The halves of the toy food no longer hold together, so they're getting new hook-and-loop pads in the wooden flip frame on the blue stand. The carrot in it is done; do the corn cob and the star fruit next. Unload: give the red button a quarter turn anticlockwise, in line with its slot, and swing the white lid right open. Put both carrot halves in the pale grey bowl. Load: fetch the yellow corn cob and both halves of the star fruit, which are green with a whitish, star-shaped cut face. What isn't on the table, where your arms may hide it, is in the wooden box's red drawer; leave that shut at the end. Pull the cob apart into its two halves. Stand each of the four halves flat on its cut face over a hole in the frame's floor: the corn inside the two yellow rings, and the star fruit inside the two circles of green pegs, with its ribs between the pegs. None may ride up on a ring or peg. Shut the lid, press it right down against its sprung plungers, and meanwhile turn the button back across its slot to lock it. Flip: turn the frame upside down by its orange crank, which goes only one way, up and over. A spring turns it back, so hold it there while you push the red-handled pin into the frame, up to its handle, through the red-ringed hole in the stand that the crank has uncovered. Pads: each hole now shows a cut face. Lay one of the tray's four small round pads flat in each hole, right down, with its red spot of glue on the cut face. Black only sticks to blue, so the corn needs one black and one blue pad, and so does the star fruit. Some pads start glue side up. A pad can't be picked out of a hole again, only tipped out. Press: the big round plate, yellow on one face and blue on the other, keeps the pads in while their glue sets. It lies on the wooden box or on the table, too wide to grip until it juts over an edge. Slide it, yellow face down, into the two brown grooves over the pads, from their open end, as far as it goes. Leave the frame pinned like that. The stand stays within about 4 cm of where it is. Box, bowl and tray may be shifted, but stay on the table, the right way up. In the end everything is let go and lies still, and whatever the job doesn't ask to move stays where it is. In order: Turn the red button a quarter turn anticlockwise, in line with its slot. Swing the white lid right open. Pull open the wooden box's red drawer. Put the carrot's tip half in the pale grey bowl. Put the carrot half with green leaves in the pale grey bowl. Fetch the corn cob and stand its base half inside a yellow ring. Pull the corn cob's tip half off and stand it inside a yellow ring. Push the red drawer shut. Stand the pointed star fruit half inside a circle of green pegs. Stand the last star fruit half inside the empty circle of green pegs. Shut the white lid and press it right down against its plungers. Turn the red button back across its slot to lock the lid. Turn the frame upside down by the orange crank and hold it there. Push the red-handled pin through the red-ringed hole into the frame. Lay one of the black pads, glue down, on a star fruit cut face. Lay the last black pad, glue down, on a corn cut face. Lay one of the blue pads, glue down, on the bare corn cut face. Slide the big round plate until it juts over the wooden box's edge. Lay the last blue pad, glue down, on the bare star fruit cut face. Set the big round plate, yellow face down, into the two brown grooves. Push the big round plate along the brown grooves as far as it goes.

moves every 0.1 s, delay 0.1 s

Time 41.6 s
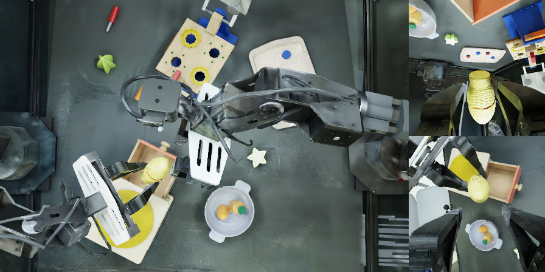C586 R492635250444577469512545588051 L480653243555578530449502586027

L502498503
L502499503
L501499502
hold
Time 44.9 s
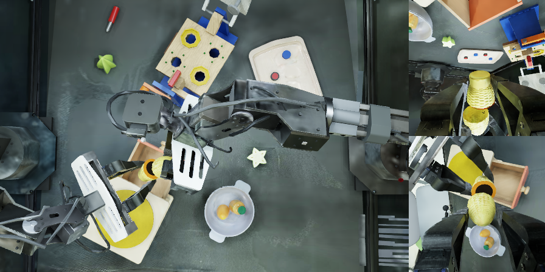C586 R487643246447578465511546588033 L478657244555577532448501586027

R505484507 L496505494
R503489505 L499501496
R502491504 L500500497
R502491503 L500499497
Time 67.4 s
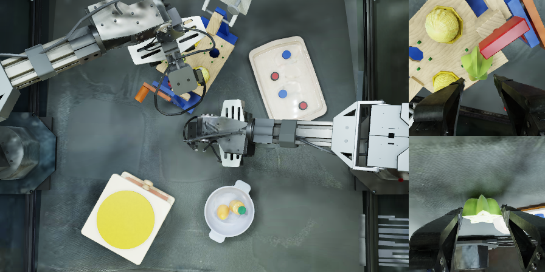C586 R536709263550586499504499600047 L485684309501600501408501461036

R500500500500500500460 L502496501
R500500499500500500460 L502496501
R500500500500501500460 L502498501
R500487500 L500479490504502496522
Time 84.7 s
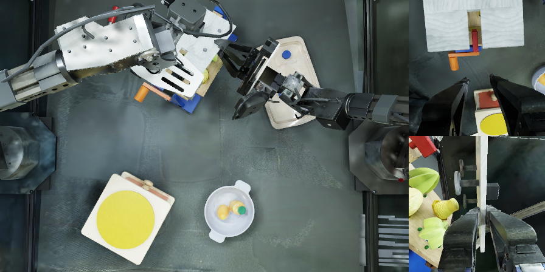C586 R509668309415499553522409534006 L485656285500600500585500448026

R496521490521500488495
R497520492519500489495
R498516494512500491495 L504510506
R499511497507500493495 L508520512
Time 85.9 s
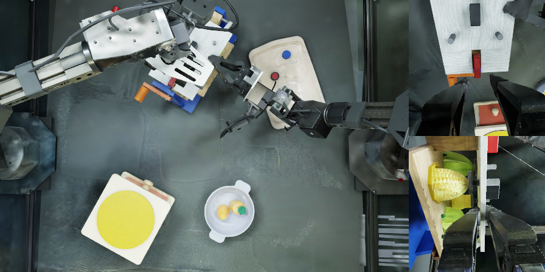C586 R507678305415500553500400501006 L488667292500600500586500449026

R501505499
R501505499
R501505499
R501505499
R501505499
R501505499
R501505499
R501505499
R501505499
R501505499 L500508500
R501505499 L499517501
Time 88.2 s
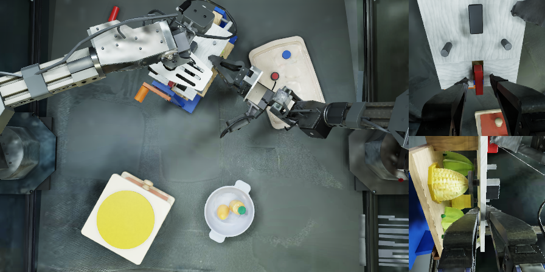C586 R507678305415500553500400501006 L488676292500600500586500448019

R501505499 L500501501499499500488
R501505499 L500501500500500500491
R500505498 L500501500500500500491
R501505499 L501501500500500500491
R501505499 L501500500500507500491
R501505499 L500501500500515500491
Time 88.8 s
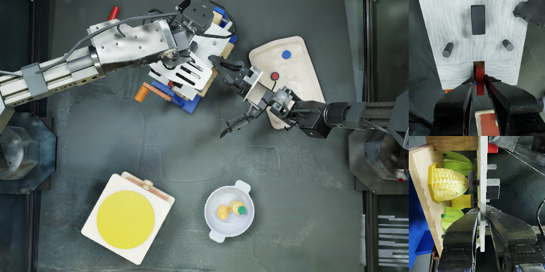C586 R507678305415500553500400501006 L488676292500600500585500447010

R501505499 L500501500500527500491
R500505498 L501501499500534500491
R501505499 L501501499500539500491
R501505499 L500501499500542500491
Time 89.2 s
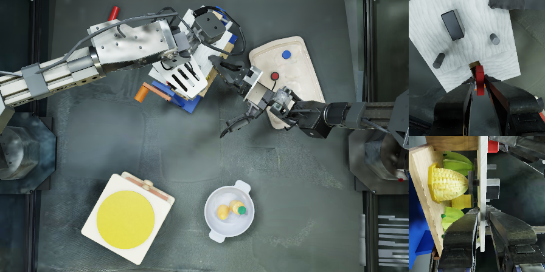C586 R507678305415500553500400501006 L488676292500600499562499421010

R501505499 L501500499500543500491
R500505498 L501501499500543501491
R501505499 L501500499500543500491
R501505499 L501500499501543500491
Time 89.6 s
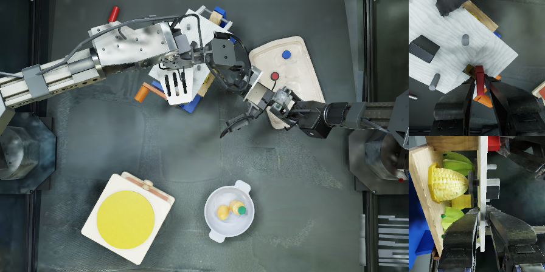C586 R507678305415500553500400501006 L488676292500600499510499401010

R501505499 L500500499501541500491
R501505499 L501500499501539500491
R500505498 L501500499500532500491
R501505499 L501500499500526499491
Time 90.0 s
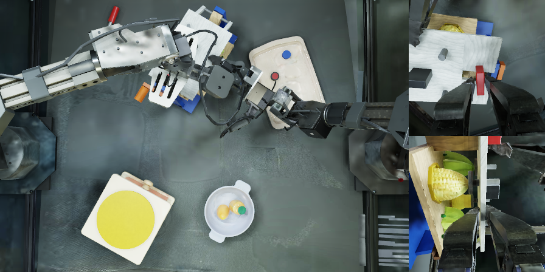C586 R507678305415500553500400501006 L488676292499600499460499408010

R500505499 L500500499500514499491
R500505499 L500500499501506499491
R500505499 L501500499501504500490
R500505499 L501500499500504500490
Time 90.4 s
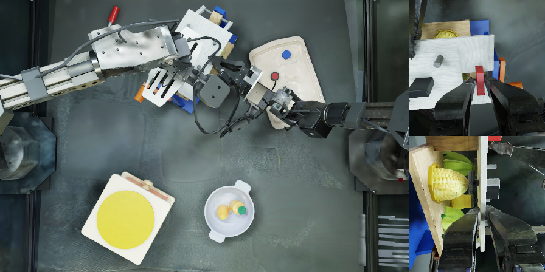C586 R507678305415500553500400501006 L488676292500600499447499415010

R500505499 L500500499500503500491
R501505499
R500505499 L500500499500502500515
R500505499 L501500499500502500515
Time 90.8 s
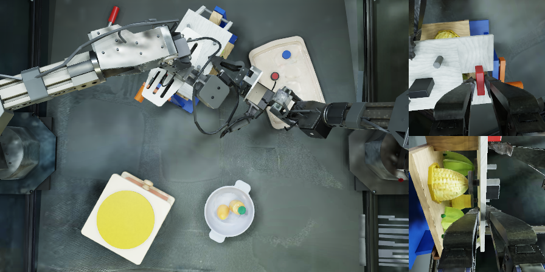C586 R507678305415500553500400501006 L488676292500600499445499416011

R501505499 L500500499500500500512
R500505499
R501505499 L500500498
R501506499
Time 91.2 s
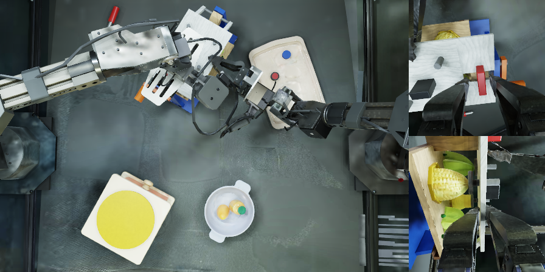C586 R507678305415500553500400501006 L488677293500600500443500418024

R500505499
R501505499 L500492498
R501506499 L500485499
R500505499 L501478500
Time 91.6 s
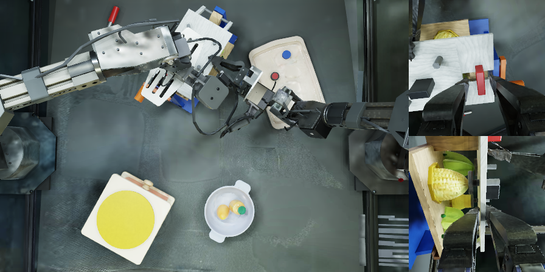C586 R507678305415500553500400501006 L487676293499600499444499417024

R500505499 L503474500
R500505499 L503480501
R500505499 L503487500
R500505499 L503491501
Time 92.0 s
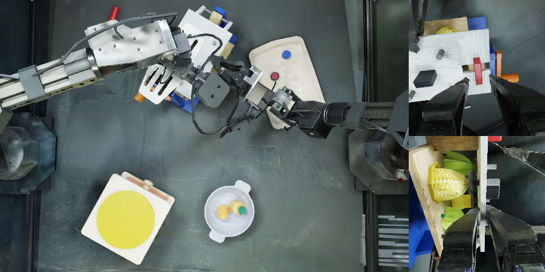C586 R507678305415500553500400501006 L487671292498600499444498417024

R501505499 L503493500
R501505499 L503493500
R500505499 L503493501
R501505499 L502494500
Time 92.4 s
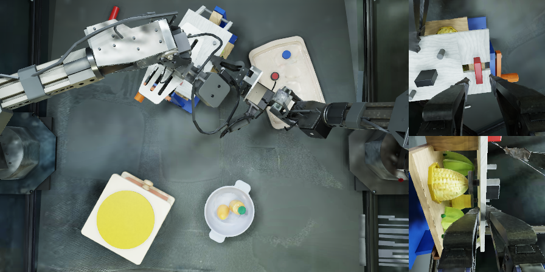C586 R507678305415500553500400501006 L487671292498600499444498417024

R501505499 L501495500
R500505499 L500496500
R501505499 L500497500
R500505499
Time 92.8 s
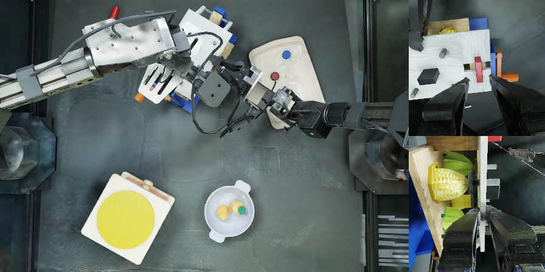C586 R507678305415500553500400501006 L488669293499600499444499417024

R500505499
R500505499
R501505499
R500502499500499500495 L493496509500492500505
R499500499500499501495 L486491517500484500505
R499500500500499501517 L475488531500474500500
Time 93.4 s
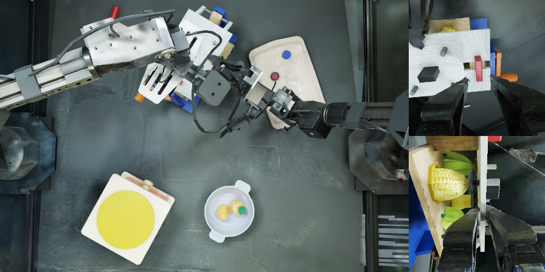C586 R507678305415500553500400500006 L487668293500600499449499414027

R499501499500499501517 L466488543500466500500
R499500499500499501512 L460497550500461500500
L456507551500459501500
R513498492 L456519550499459502500
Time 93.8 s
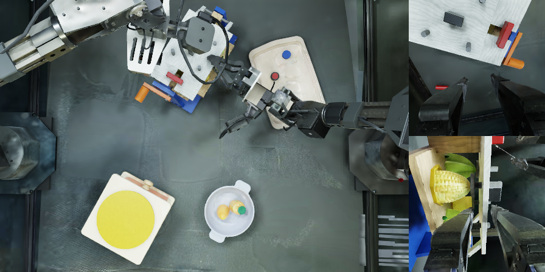C586 R506679305415500552500400500022 L477664307501600500488500401029

R525498486 L457525549499459502500
R523496475493494500515 L458533546499459501500
R514494465486489499515 L459538544499459501500
R493493455478481494508 L461544541499459502500
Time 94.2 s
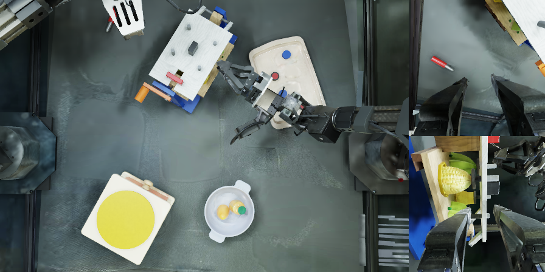C586 R512679300413502549500400505032 L464671324502600501540500408029

R475494448473475489500 L463550539498459502500
R470495454479479485500 L466555535498461502500
R471494464489485484500 L468556531498462502500
R472494468493488484500 L472551524498468502500
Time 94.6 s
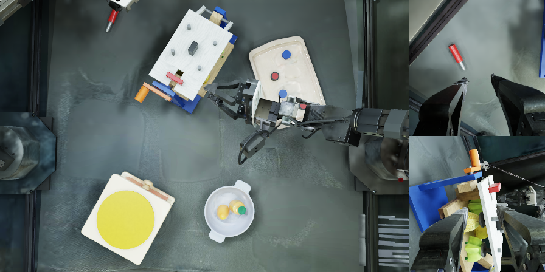C586 R504678284406525523483407532036 L453684338502600502580499440029

R472493469493489485500 L476545519498473502500
R457494470499494479500 L485531510498485502500
R453497471502496477500 L490520503498494502500
R458499476503501480500 L493513499498499502500
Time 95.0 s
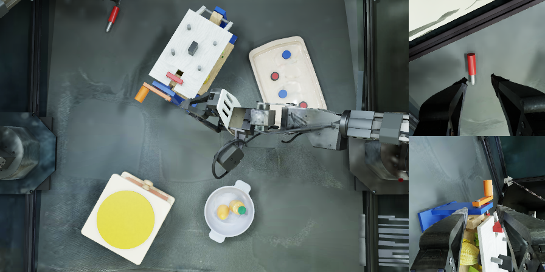C586 R491677274413547512459415533036 L448695344502600502594498465029

R459504499509513482500 L493511498497500502500
R453505523519524481500 L493511498497500502500
R458504537524528484500 L493511498498500503500
R471500539524527489500 L494508498
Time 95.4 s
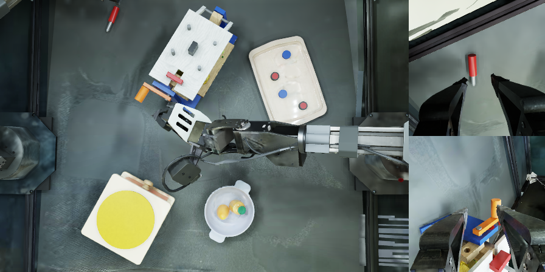C586 R478681273429566525444425536036 L448696344502600501594499466029

R486494524515515496500 L497505498
R495493512507506499500 L498503500
R498492505503502501500
R500493502
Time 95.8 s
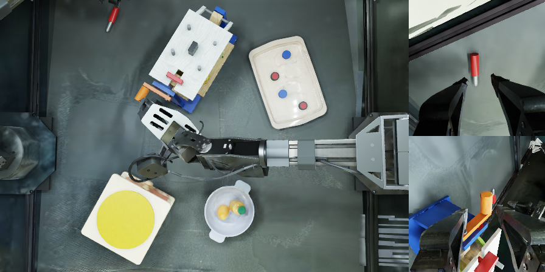C586 R473682280440565548445424534036 L447698344500600500594500466029

R500493502
R499492500
R499493501
R500495501
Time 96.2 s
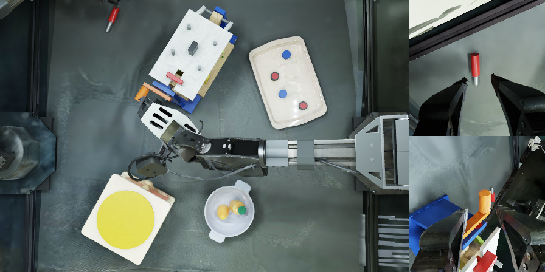C586 R473682280441564549445424534036 L447698344500600500594500466029

R500496500
R500496499
R500495500
R500496500
R500497500
R500497500
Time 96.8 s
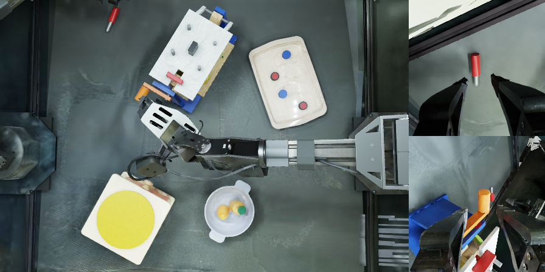C586 R473682281441564549445423534036 L447698344500600500594500466029

R500497500
R500498500
hold
hold
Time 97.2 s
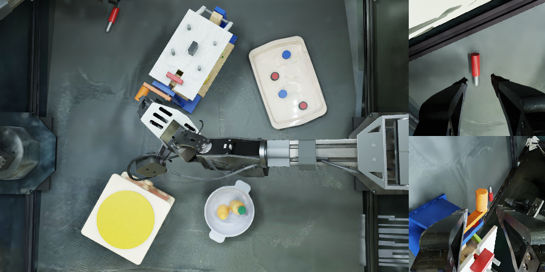C586 R473681281440563549446423534036 L447698344500600500594500466029

hold
R495506504 L499511500
R490511508 L498523501
R487515511 L497530501
R488522514 L498530501
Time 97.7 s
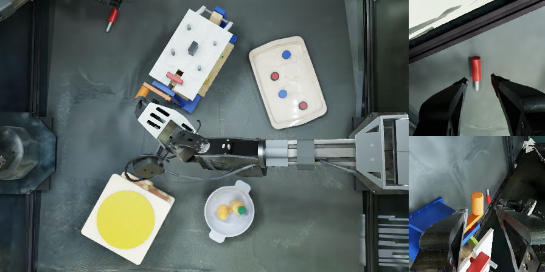C586 R470680280438562548447422533036 L446703344500600500594500466029

R491521514 L498525501
R493520513 L499519500
R496516509 L500510500
R498512506 L500504500
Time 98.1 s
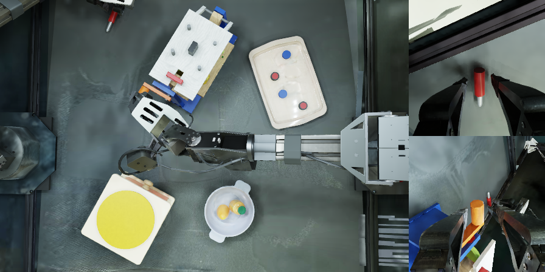C586 R467684283439562548447422534036 L446711344500600500594500466029

R499510504
R500511504
R501511504
R501511504
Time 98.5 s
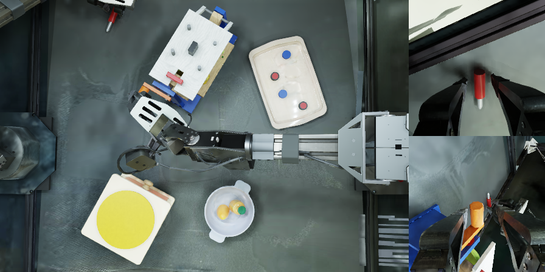C586 R466684284439563548447422534036 L446712344500600500594500466029

R501508504500500499464
R501504503500500500464
R501503502500500500479
R501503501500500500483
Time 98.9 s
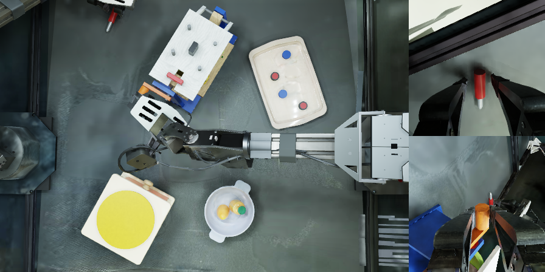C586 R466686284439563548446423534018 L446712344500600500594500466029

R501501502500500500483
R501501501500500500483
R501494501499500499490 L500500500499501499471
R502487500 L500500501500501499471
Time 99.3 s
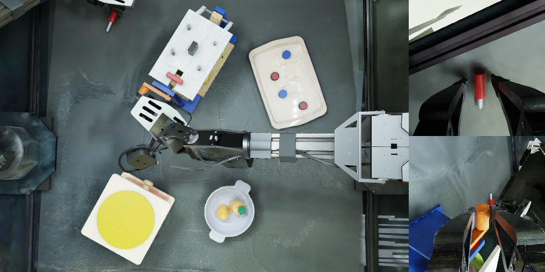C586 R466686284439563548446423533018 L446712344500600500594500466022

R504480499499501498490 L499500501500500500484
R506474497 L500500500500499500486
R509470495499501499490 L501500500500499500486
R511471495 L501500500500500500486
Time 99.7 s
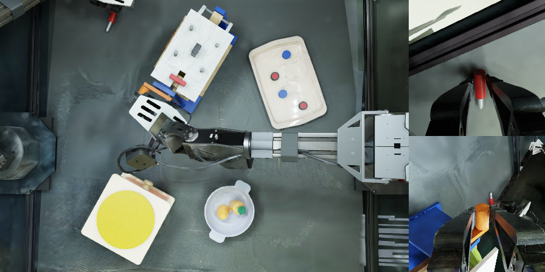C586 R467683284441565547444425534018 L446712345500600500594500465014

R514474494498501499490
R516477492498501498490
R518481490 L500487500
R520486490498501498490 L501473500
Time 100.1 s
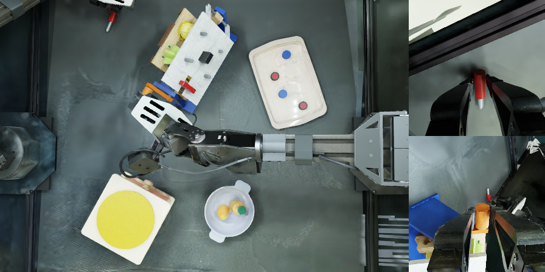C586 R471676282442567546442426534018 L445712344500600500594500465014

R521488490498501498490 L500464492497491497490
R521492488498501498490 L502458486494482494490
R521496488498501497490 L501469474489472492490
R522500489498501497490 L500479466485465491490
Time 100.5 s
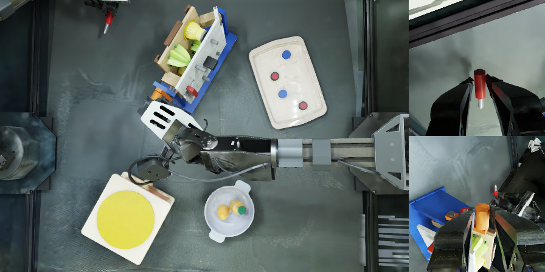C586 R476673278443569545441427535018 L445703339503600492598495479014

R522504488498501497490 L502486460482463493490
R521507489498501497490 L505487458480462494490
R520510489498501497490 L508488457479463496490
R519514490498501497490 L508489457478463497490
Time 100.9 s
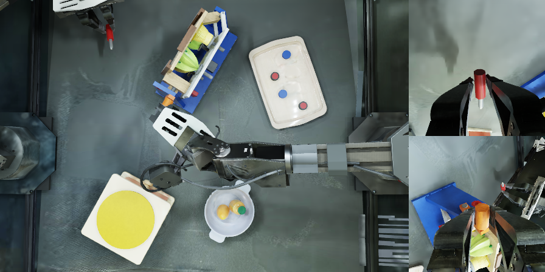C586 R482674275444570544439429536018 L446699326518595475595489528014

R517518491498501497490 L509489458477464499490
R516520492498501496490 L509489459476464500490
R513522494498501496490 L511489459475465501490
R512526494497501496490 L511489459474465502490
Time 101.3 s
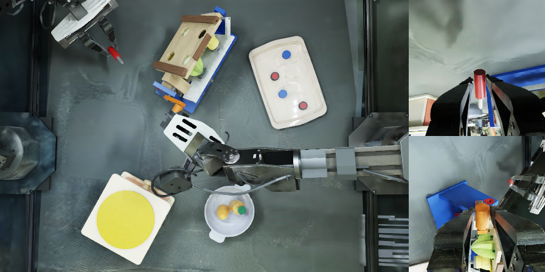C586 R487677272446572544438431537018 L450696312533586461572504569014

R509529496497501496490 L511489459473466503490
R506530498498501496490 L512489459473467504490
R504523499499501497490 L512490460472468505490
R503515501 L514491460471468506490
